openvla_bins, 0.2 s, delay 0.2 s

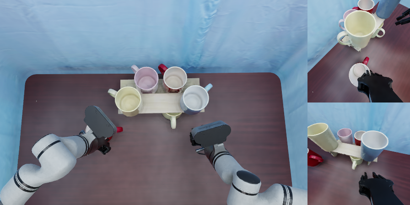R 154 96 876, -15 -30 94, 95 -30 5, 28. L -164 124 864, 15 5 99, 64 75 -14, 6. Camera 983, 0 -19 -98

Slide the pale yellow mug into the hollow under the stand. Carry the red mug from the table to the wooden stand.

128 128 128 128 128 128 118 135 134 127 128 130 143 0
